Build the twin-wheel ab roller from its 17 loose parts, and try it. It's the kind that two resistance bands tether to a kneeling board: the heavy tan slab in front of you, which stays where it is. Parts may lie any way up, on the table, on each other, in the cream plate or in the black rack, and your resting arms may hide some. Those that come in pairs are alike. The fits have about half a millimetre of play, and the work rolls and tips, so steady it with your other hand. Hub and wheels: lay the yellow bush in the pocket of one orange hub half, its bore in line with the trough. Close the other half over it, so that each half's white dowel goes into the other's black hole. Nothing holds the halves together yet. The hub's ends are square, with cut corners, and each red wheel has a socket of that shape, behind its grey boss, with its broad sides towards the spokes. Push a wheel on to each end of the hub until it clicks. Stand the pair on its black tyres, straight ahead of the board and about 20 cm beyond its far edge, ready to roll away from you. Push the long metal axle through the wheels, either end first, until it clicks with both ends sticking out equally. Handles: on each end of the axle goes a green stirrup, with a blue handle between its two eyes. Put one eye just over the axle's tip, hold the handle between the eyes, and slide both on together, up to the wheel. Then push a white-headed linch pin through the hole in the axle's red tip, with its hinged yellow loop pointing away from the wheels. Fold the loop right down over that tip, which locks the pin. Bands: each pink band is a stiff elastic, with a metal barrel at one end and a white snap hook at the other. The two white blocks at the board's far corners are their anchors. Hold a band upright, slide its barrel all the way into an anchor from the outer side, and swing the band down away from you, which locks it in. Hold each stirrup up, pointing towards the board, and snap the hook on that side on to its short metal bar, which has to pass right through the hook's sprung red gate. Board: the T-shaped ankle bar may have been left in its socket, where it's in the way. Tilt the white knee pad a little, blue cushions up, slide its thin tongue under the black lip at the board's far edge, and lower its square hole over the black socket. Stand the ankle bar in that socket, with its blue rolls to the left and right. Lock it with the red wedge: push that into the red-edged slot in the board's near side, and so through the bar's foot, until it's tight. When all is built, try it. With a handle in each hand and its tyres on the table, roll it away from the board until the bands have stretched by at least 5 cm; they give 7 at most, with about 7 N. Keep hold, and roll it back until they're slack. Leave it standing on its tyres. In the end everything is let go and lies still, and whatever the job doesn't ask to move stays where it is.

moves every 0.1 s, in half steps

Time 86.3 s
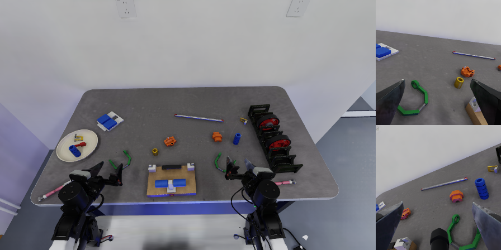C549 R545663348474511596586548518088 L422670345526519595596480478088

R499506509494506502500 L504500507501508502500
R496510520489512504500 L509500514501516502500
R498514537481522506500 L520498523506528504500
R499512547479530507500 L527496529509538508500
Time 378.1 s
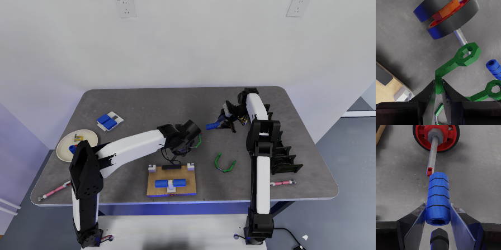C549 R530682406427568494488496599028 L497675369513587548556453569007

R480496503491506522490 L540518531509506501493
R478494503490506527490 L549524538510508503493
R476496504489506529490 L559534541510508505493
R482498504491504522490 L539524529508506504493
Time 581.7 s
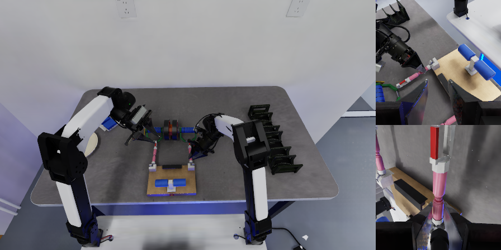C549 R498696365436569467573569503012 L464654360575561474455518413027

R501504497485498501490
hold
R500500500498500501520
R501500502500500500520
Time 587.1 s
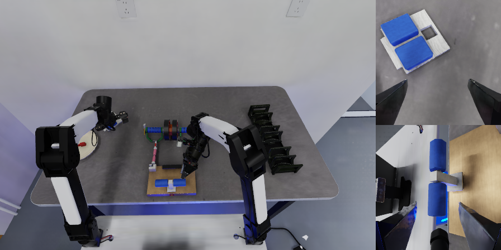C549 R489678336452561437497571570053 L401689414486584552593493536081

L452512533495452504500
L452512531495454504500
L455512528495456504500
L466506518497468503500
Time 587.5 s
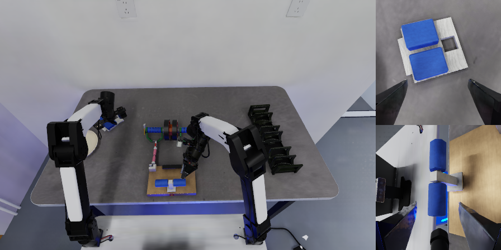C549 R489678336452561437497571570053 L394692419473587542581496559081

L469504515497474503500
L470502517499476504500
L471502514499476504500
L475502513499480504500
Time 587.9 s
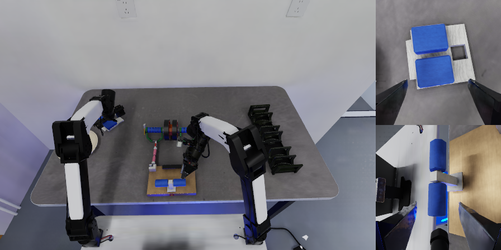C549 R489678336452561437497571570053 L390694422468588536572498569081

L479500512499484504500
L479500512500484506500
L479500512500484506500
L478502510500484506500
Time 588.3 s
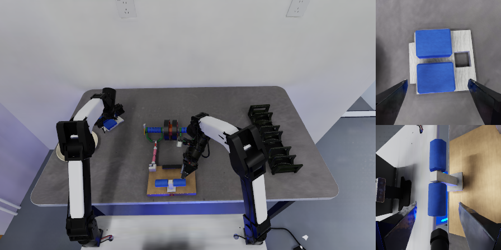C549 R489678336452561437497571570053 L389695424466588532567499574081

L480500509499486504500
L483498506502490506500
L488496502502494506500
L491494505504496505500
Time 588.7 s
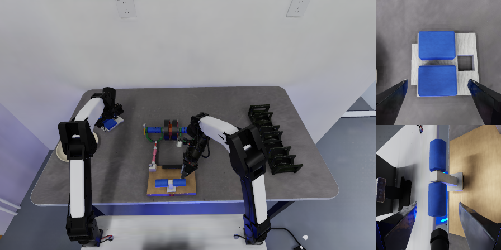C549 R489678336452561437497571570053 L387696424464589529564500577081

L491494505504498505500
L491494505504498505500
L491492505504498505500
L490490508504498505500
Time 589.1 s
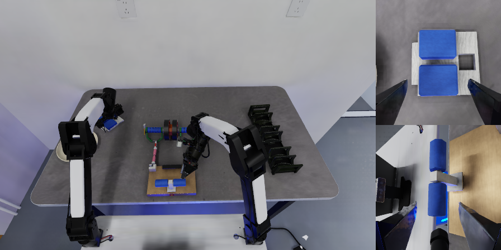C549 R489678336452561437497571570053 L387696424464589529564501577081

L490490508504498505500
L492490507504498505500
L492492507504498505500
L492492507504498505500
L492492507504498505500
L492492507504498505500
R494506494 L487500511504498507500
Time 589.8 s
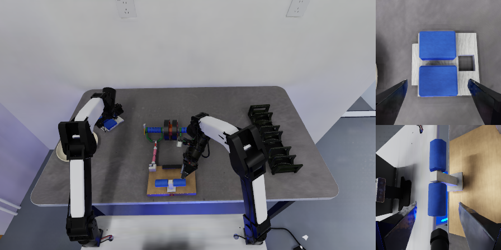C549 R489678336452561437497571570053 L387695424463588529564501577081

R489512487498500501500 L482510515504498507500
R486518484 L482518515504498505500
R484518484 L483522512
R483514489 L486516513
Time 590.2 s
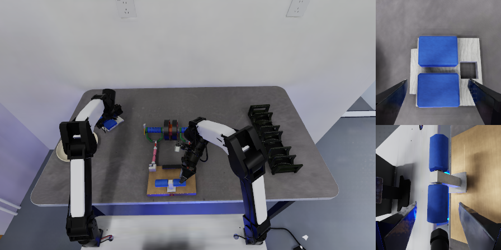C549 R487681333454561436497572570053 L385698426462587530563501578081

R485506494 L491510510
R488504496 L490508508
R487506494 L490510508
R487508492 L490514508
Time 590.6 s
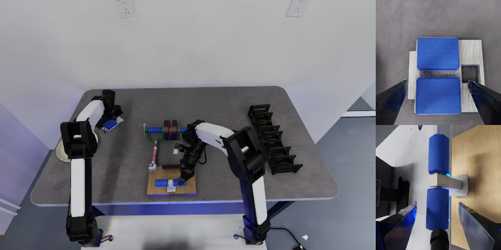C549 R486683331453561436497571570053 L383701427462587530563501578081

R489506493 L492512507
R490504495 L494508508
R490504497 L494506508
R491502499 L494504506
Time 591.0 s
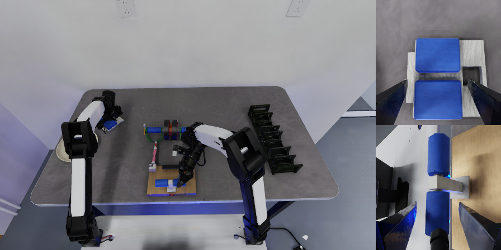C549 R485684330453561436497571570053 L383703428461587530563501578081

R494498500 L495502504
R496498499497502503460 L497500503501500504460
R496498499496502501460 L497500503503500503460
R496498499496502501461 L497500503501500504460
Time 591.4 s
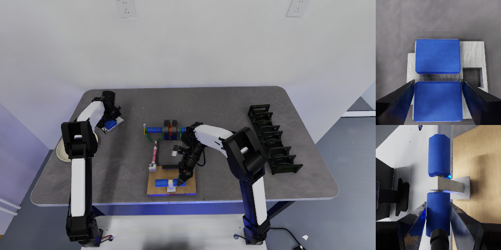C549 R484684330453561436497572570028 L382703428461587531563500578062

R496500501499502503473 L499500503501500502460
R496500501499502503473 L498500501501500502460
R496500501499502503473 L499500503501500502460
R496500501
R496500501
R496500501
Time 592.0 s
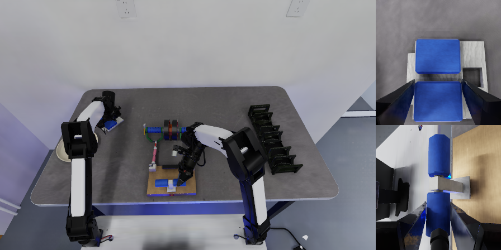C549 R484684330453560436497572570028 L382703428461587531563500578062

R496500501
R496500501
R496500501
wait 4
R497492499 L499488496
R497486499 L499474492
R498476501 L509456471500508500490
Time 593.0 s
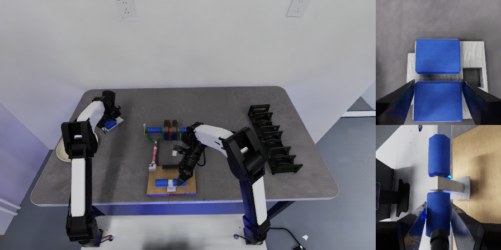C549 R484684330452560436498572569028 L382702426460587530563502578062

R498464501 L519438456499516498490
R497456499 L532438453503524497490
R497454499 L543454452502532495490
R499460498 L540470457501530496490
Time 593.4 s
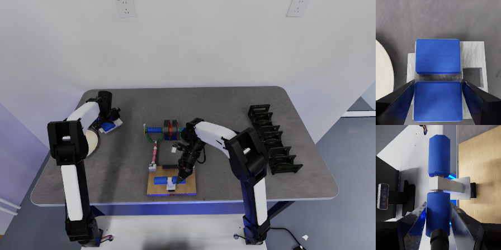C549 R484678330452560436498572569028 L387693416466587534574502568062

R500462500 L540472457502530495490
R500458500 L545470453502534495490
R504464499 L541472460502530495490
R527476499499506496490 L544472462502532493490
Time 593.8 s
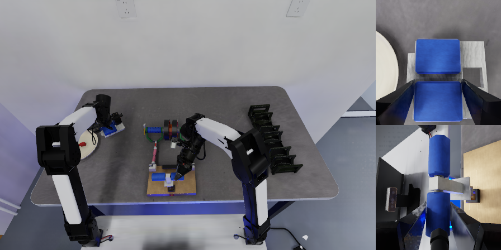C549 R483672331450559437497572569028 L394689406474588539585501553062

R544482506498512494490 L547474452502536493490
R543484508500512494490 L543476460502530493490
R554492511501516496490 L543476464502530495490
R570498514500522494490 L545478457502532495490
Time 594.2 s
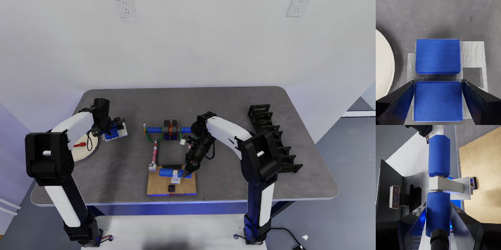C549 R490670332445558441503573569028 L400686399483589542592500539062

R568498519501522496490 L543478460502530493490
R568500519502520495490 L546476461502532493490
R572504518502522495490 L548478456502534493490
R569504516502520495490 L547482458502532493490
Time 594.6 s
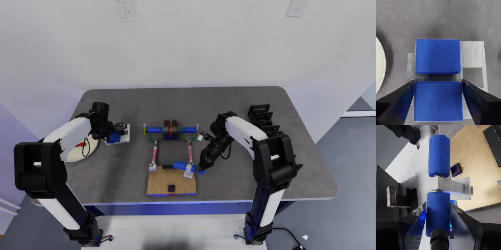C549 R504670338434558453517573566028 L408683389494590544598498518062

R569504516502520495490 L547482458502532493490
R575506516501522496490 L550484453500534494490
R572506513500520494490 L547482458500532494490
R564506508500516494490 L552484455499534492490
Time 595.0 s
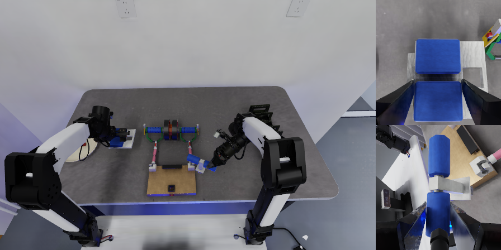C549 R516670343426558465527573563028 L415681381504590544600496499062

R559504505500514494490 L558484446499540492490
R542504500497508492490 L545486459499530492490
R521502493497500492490 L548488460499532492490
R510500486498496494490 L557488451499538492490
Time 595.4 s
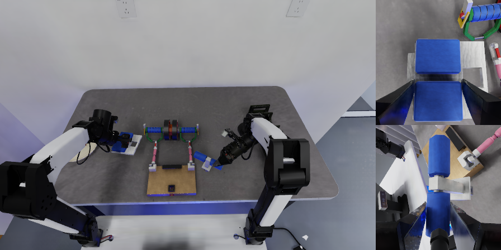C549 R522671345424558470531572562028 L422679373514590541598494480062

R509500489498496494490 L548488460499530492490
R509500489498496494490 L548488460499530492490
R509500489498496494490 L555490451499538492490
R509500489498496494490 L569490442498546488490
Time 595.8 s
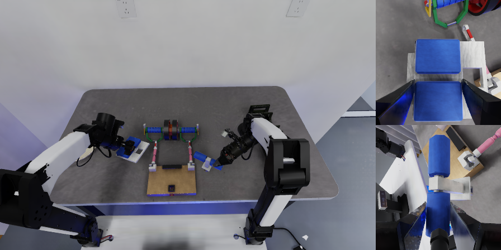C549 R522671345424558470531572562028 L431678365524590536591492459062

R509500489498498494490 L571490442498548488490
R509500489497498492490 L570492444498546488490
R509500489497498492490 L570494444498546488490
R509500490497498492490 L570496446499546490490
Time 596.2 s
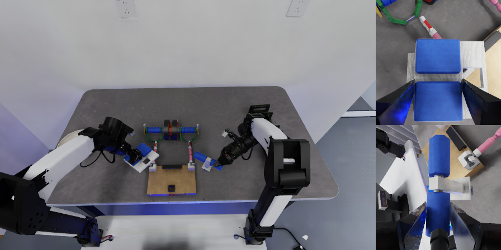C549 R522671344424558470531572562028 L442679356536590526576488436062

R509500490498498494490 L570496446499548490490
R509500490498496494490 L571498448498548488490
R508500491498496494490 L571500448496546489490
R507500489496496493490 L570502451494546489490
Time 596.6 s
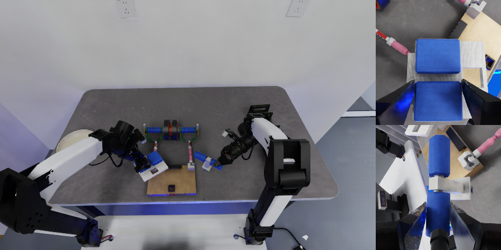C549 R522671345424558470531572562028 L452680349543589515557486419062

R509502489496498493490 L570502451495546487490
R509502489496498493490 L571500454495546487490
R509502489496498493490 L572500458497546486490
R509502489497498492490 L567502462497544486490
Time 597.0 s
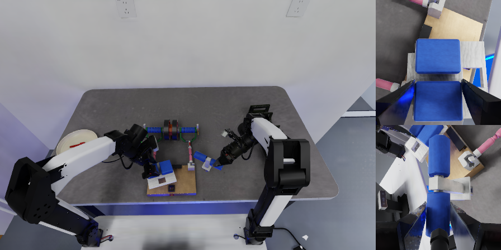C549 R522671344424558470531572562028 L464683341548588498529483406062

R509502489497498492490 L559502467496538489490
R509502490498498494490 L548498475496530489490
R508500491498496494490 L537500479496522489490
R508500491498496494490 L529502479496518489490
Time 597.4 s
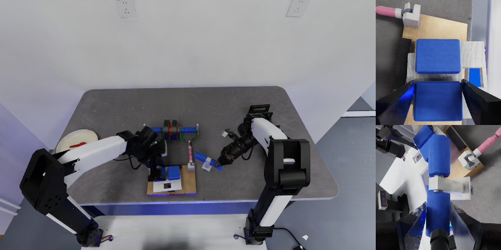C549 R522671344424558470531572562028 L471686338548587490512482402062

R509500490498496494490 L526502483497514491490
R509502489496498495490 L523500486495512491490
R509502489496498493490 L521498487495510491490
R507502489496498493490 L517496488497508491490
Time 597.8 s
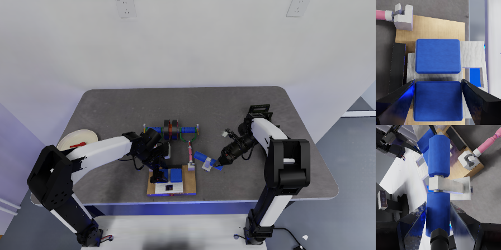C549 R522671344424558470531572562028 L473689338547587487506482402062

R507502489497498492490 L514498487496506489490
R508502491498496494490 L511502488495504491490
R508500491498496494490 L508500487493504492490
R509500490498496494490 L508494487495502491490
